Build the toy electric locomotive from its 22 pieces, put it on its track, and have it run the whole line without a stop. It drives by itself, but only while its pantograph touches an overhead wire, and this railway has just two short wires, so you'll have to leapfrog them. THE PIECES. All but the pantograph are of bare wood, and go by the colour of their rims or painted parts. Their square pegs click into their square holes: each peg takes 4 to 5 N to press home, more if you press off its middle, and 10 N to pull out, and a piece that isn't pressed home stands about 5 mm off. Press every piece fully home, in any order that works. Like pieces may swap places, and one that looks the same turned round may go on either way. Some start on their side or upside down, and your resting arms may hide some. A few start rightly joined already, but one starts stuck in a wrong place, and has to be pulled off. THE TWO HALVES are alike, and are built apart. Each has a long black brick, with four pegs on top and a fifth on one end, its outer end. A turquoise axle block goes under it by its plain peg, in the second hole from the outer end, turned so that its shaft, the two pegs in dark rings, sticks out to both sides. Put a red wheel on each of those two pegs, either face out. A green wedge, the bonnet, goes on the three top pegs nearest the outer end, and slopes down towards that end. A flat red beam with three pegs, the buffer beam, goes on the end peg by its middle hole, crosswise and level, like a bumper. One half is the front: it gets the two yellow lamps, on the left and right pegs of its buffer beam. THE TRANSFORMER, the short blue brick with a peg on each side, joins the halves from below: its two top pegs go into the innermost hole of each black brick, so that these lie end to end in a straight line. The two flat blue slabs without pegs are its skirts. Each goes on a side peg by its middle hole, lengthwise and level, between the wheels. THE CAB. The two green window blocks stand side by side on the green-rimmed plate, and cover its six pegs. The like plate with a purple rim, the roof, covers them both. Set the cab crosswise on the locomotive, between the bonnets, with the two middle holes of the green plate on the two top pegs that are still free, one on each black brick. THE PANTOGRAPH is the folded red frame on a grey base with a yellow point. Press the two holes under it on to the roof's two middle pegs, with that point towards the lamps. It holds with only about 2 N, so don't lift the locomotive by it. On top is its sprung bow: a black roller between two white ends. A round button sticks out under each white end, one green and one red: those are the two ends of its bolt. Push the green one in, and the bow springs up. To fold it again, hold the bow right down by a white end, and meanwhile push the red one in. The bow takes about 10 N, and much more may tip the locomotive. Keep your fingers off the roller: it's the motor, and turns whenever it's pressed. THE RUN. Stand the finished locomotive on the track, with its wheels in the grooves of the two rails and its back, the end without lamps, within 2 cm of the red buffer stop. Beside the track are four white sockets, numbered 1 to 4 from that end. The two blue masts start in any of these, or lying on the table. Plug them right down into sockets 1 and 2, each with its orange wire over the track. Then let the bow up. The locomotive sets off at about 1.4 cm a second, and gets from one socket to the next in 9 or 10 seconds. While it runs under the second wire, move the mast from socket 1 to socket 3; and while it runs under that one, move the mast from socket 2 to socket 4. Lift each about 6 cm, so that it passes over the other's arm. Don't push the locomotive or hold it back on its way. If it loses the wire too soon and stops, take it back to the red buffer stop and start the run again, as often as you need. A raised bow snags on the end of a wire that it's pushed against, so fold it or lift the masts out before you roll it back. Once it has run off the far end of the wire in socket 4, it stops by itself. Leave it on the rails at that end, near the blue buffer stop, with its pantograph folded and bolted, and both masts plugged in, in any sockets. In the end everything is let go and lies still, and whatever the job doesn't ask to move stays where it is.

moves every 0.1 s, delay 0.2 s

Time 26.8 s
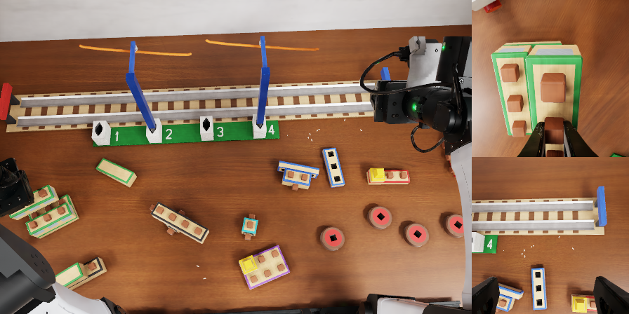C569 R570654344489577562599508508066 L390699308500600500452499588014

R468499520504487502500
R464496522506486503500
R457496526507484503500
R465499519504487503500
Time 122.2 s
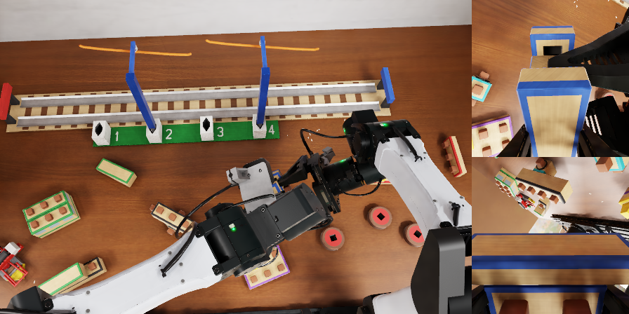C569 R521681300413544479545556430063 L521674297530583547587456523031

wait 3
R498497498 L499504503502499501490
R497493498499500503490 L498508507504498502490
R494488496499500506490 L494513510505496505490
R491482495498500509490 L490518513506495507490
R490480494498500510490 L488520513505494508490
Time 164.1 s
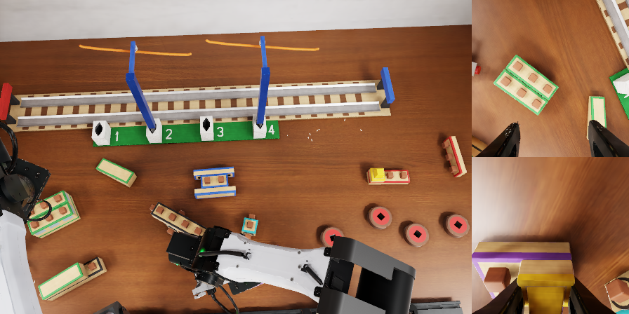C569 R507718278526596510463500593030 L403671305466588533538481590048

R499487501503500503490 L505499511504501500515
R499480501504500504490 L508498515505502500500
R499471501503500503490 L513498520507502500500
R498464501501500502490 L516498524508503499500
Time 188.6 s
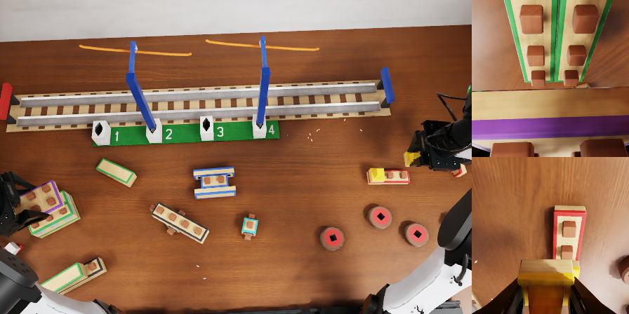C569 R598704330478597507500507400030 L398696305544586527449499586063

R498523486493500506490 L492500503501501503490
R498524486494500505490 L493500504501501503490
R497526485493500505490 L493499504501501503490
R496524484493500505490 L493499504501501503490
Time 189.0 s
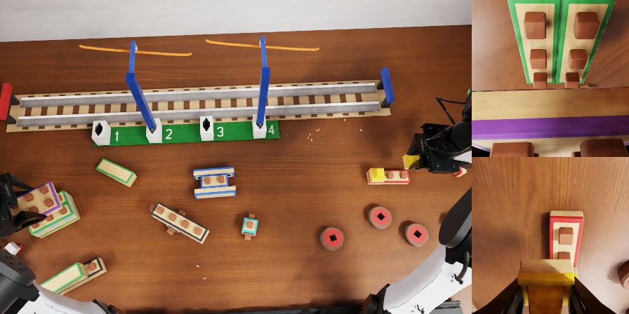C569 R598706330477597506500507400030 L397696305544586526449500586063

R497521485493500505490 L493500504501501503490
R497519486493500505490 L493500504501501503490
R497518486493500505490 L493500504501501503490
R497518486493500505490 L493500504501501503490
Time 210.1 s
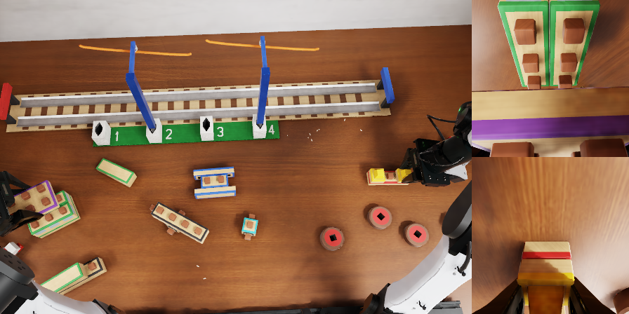C569 R598718326472596501499501400030 L395696305543587526450498587063

R499499498499500500519 L500502500
R499499498499500500519 L500505500
R501496500501500500516 L501510500
R502491502 L502515499
R504484503504501499500 L505521496
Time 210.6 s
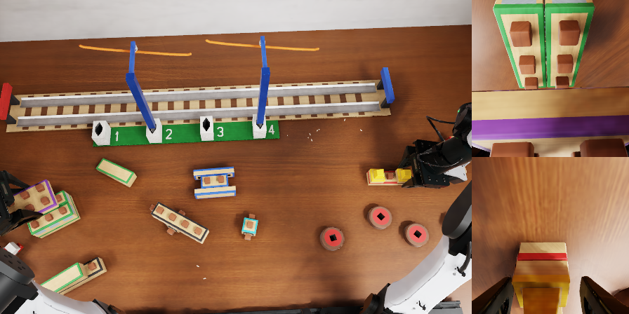C569 R598718325472596501500500400047 L394696306541587527450497587063

R507478504506502499500 L506525495498500497490
R508471504508502499500 L506522495498500497490
R508470504508501499500 L506517495498500497490
R509472503507501499500 L506513496498500498490
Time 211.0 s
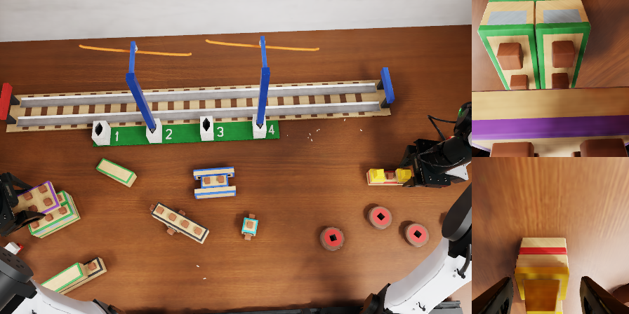C569 R598716325473596502499502400047 L394702306540587528450496587063

R508477505506501500500 L506510496
R508478507504500500500 L506508496498500497490
R509478509503499500500 L505506495498500497490
R511477512503499500500 L505506496
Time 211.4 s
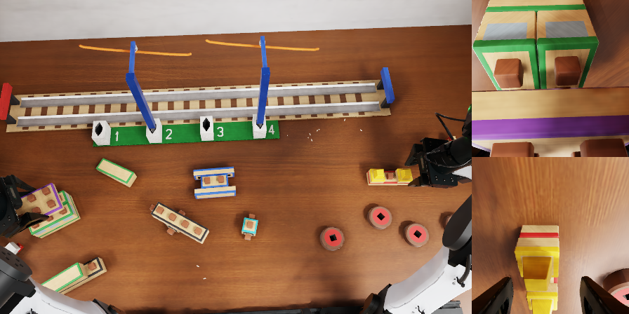C569 R599711323474596504498503400047 L394704306541587528450496587063

R511481511503499499500 L504505497
R511485509501499500500 L504505497
R510487507499498501500 L504505497
R510491508 L504504497
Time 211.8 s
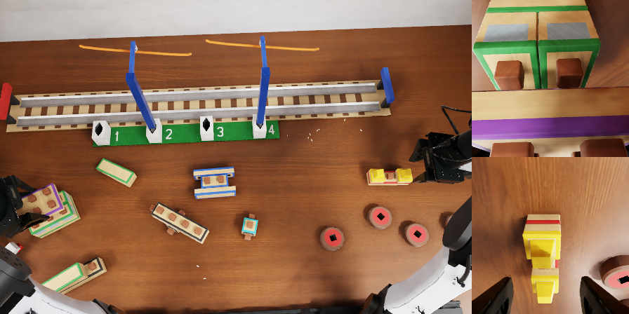C569 R599706324473596503498502400047 L394705306541587528450496587063

R510496508 L504504497
R509498506 L504504497
R508498506 L504504497
R508497506 L504504497
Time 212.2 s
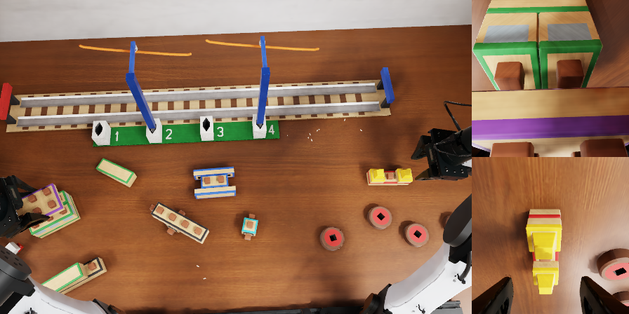C569 R600704325472596501500501400047 L394705306541587527450496587063

R508497506 L504504497
R508497506 L504503497
R508497506 L503503498
R508497506 L502501499
R507498504 L502501499
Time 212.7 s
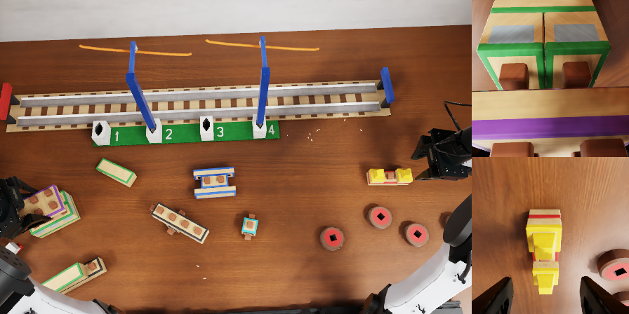C569 R600704325472596501500501400047 L395706306542587527450497587063

R504499502
hold
hold
hold
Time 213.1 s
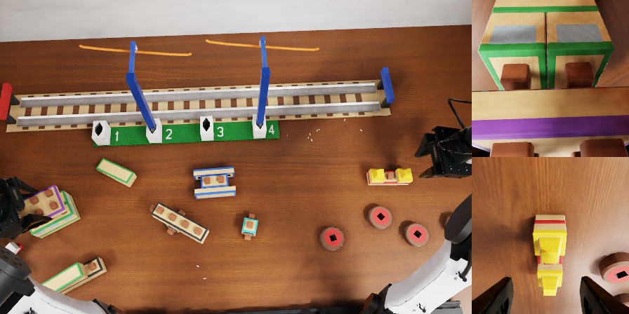C569 R602703326472596502500502400047 L395706306542587527450498587063

hold
hold
hold
L501502501
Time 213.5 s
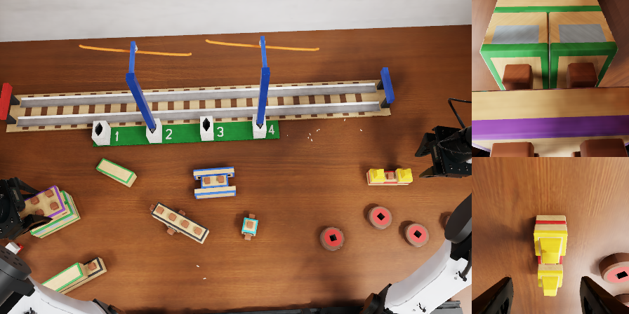C569 R602703326472596502500502400047 L395706305542587526450498587063

L502503501499501499490
L503504501
L502505502499501499490
L502504502
L501502502
hold
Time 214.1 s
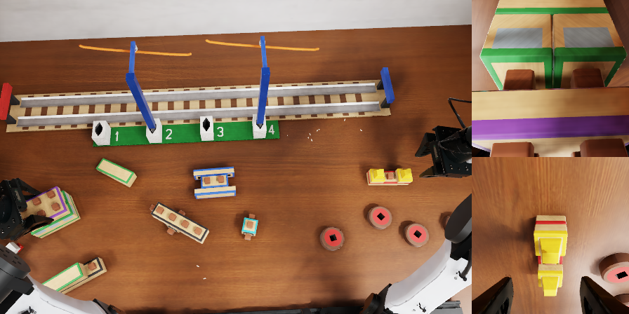C569 R602703326472596502500502400047 L396707305544586525450500587063

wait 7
L499501500500500500490
L500503500499500499490
L500504499
L500505499
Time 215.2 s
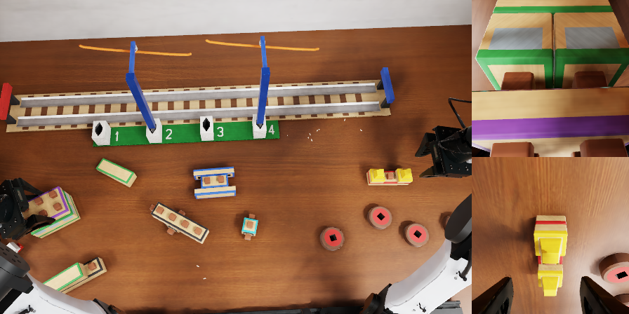C569 R602703326472596502500502400047 L396708306544586525451500587063

L501506499498500498490
L502508498498500497490
L501508498498500498490
L502507498498500498490
L503507497498500498490
L503507497498500498490
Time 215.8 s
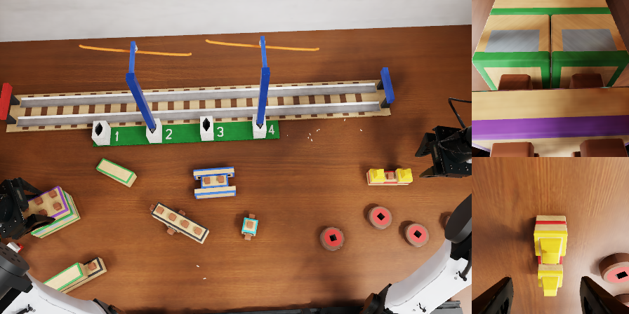C569 R602703326472596502500502400047 L396708306545586525451500587063

L503507497498500498490
L503507497498500497490
L503507497498500497490
L503507497498500498490
L502507498
L503507497498500498490
L503507497498500498490
L503507497498500497490
L503507497498500497490
L502507495497500497490
L502507494497500497490
L502507493497500497490
L502507493497500498490
L502507493497500498490
L502507493497500497490
L504507493497501497490
L505507494497501497490
L506507495497501497490
L506507496497501497490
L505507497497501497490
L504507499498500498490
L503507499
L502507499499499498490
L501507498
L499507497499498498490
L499507495498498498490
L500507494498499498490
L501507493497499498490
L502507491496499497490
L504507491496500497490
L505507492496501497490
L507507493496501497490
L508507495496502497490
L507507496497501497490
L506507498497501497490
L505507499498500498490
L503507501
L503507498
L503507494497500497490
L503507495497500498490
L502507495497499498490
L502507495497499498490
L502507495497500498490
L502507495497500498490
L502507495497500498490
L502507495497499498490
L502507495497499498490
L502507495497500498490
L502507496497500498490
L502507496498500498490
L502507495497500498490
L502507495497500498490
L502507496497499498490
L502507495497499498490
L502504497498500499490
L501501498499500500490
L500498499500500501490
L499495500501500502490
L499495501
L499495500
L499495500
L499495500
L499495500
L499495500
L499495500
L499495500
L499495500
L499495501
L500496501
L500498501
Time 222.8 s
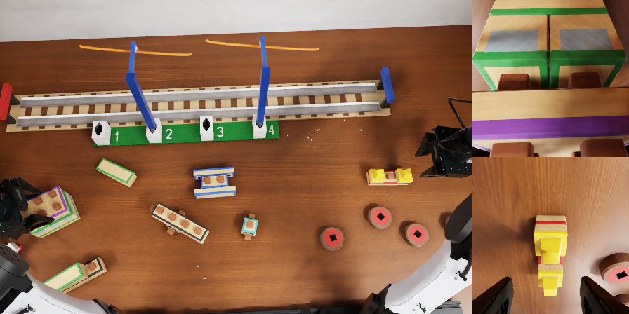C569 R602703326472596502500502400047 L396708306544586525451500587063

hold
hold
L500499500
L499500499499500501490
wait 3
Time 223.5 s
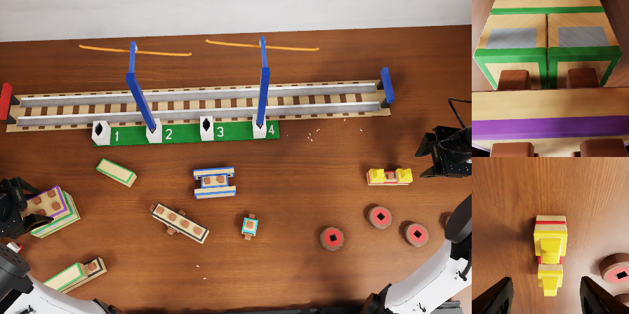C569 R602703326472596502500502400047 L396707306543587525451499587063

hold
L501501500
L501503500499500499490
L502505499
L502507498498500497490
L502509498498500497490
L502511498497500496490
L502511498498500496490
L502511498498500496490
L502511498498500496490
L502511498498500496490
L502510498498500496490
L502508498498500497490
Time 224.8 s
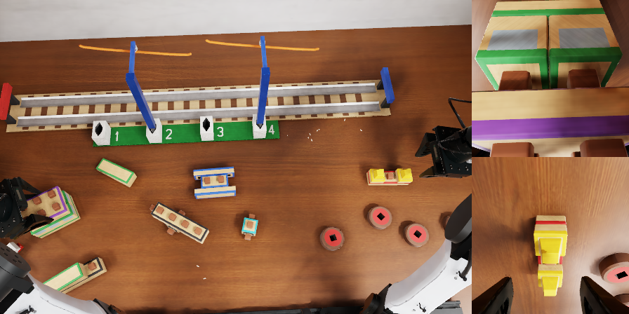C569 R602703326472596502500502400047 L396708306543587524452500588063

L501505499
L501503500
L500503499
L500503499
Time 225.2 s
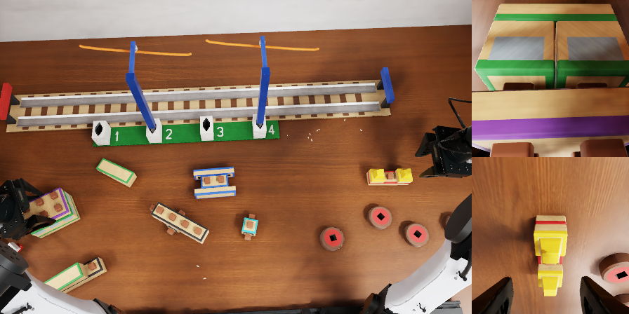C569 R602703326472596502500502400047 L396709305545586523452502588063

L500503499
L500503500
L500503499
L500503499
L500503499
L501503500
L500503500
L500512493496501500490
L500522486493502502490
L501531479489503502490
L503538473486504503490
L504544467483505503490
L504551461479506503490
L503549462479506503490
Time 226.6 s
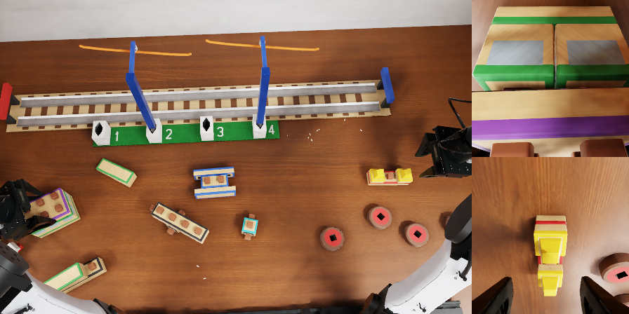C569 R602703326472596502500502400047 L396710305544587524452500588063

L503547462479506502490
L502545462478505502490
L500500500500500500490
L500500500500500500490
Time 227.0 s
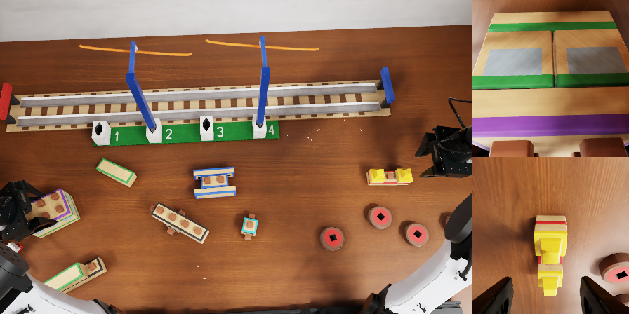C569 R602703326472596502500502400048 L396711305543587525452499588063

L499502499
L499502499
L500501498
L501500498
L500501498
L500501498
L500501498
L500501498
L500501498
L500501497
L500501498
L500501498
L500501498
L500501498
L500501498
L500501497
L500501497
L501500498500500500519
L501500498500500500519
L501500498500500500516
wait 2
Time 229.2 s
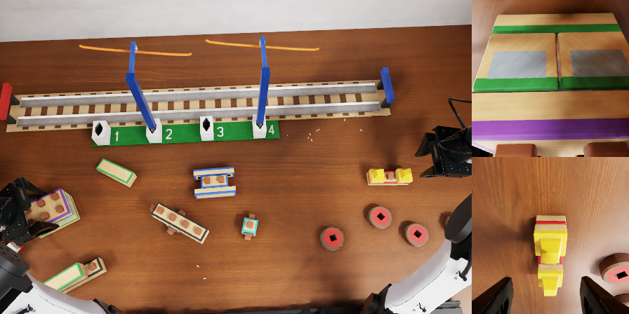C569 R602703326472596502500502400048 L396711305543587524452499588081

hold
L499496500
L497493499502499501500
L493488499505498502500
L491482497507497502500
L488474495510495502500
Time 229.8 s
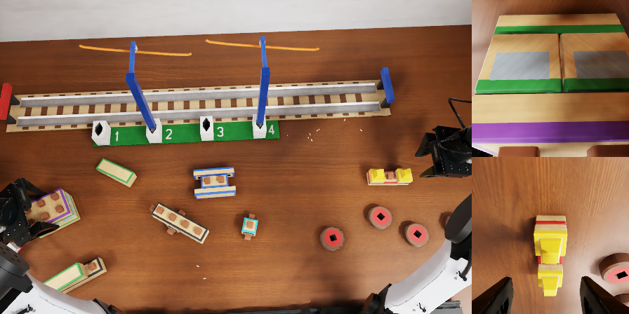C569 R602703326472596502500502400048 L396711305543587524452500588081

L488470494512495502500
L488468494512496501500
L489467494512496501500
L490473498507499501500
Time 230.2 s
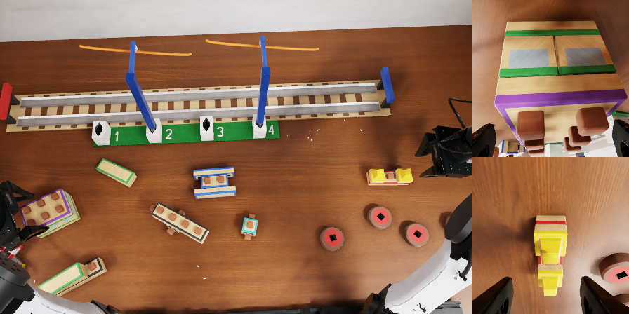C569 R602703326472596502500502400048 L392705302539586532448492585081

L489476502504501502500
L488479505500504502500
L487483505496505502500
L490488505493508502469
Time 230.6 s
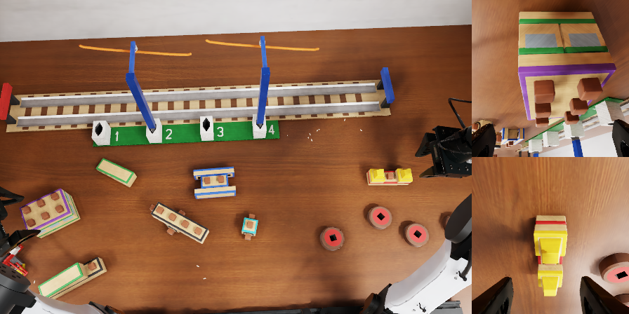C569 R602703326472596502500502400048 L391699300540585535446491584081

L493492504491512502469
L501493507496517504486
L506494510501521507500
L512495511505524507500
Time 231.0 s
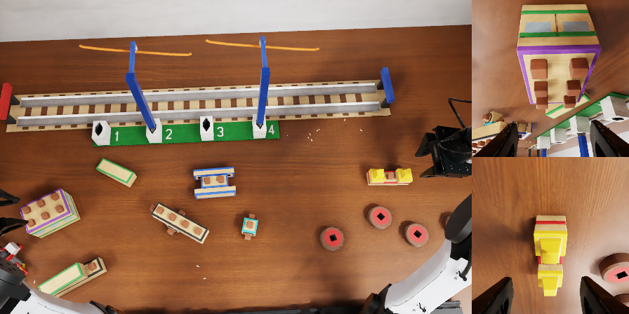C569 R602703326472596502500502400048 L390694300543587526453497588051

L514493512506526508500
L515490511507526508500
L516488511508526508500
L516486510509526508500
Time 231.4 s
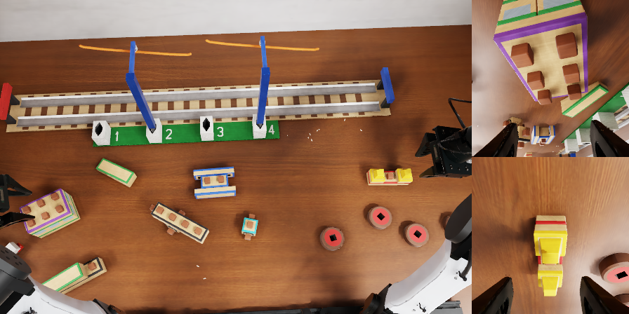C569 R602703326472596502500502400048 L395694304543588517475493597051

L517485509509527508500
L518486507508527508500
L518487507508527507500
L518488506508527507500
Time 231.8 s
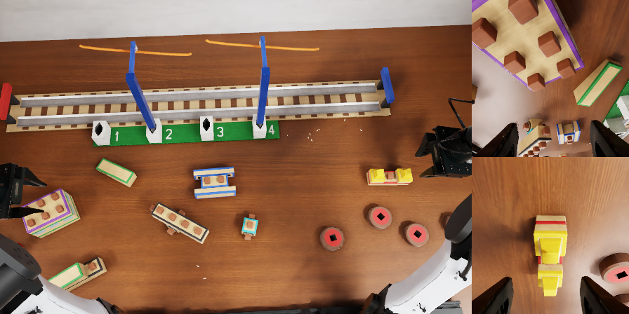C569 R602703326472596502500502400048 L401692307542590512502486599051

L519490505508527506500
L519492504508527506500
L520493503508528505500
L520494502508528505500
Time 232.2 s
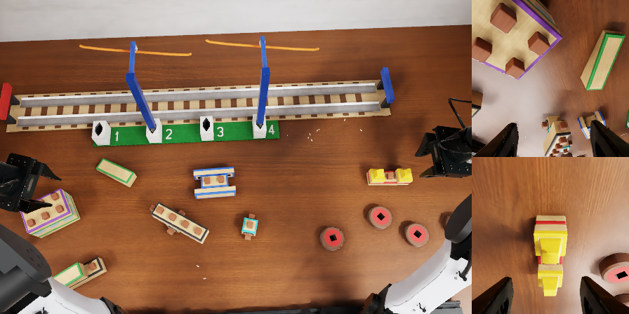C569 R602703326472596502500502400048 L408690310539592507529480593051

L520495503508528505500
L519495502508527505500
L519495502508527505500
L518495502508527505500
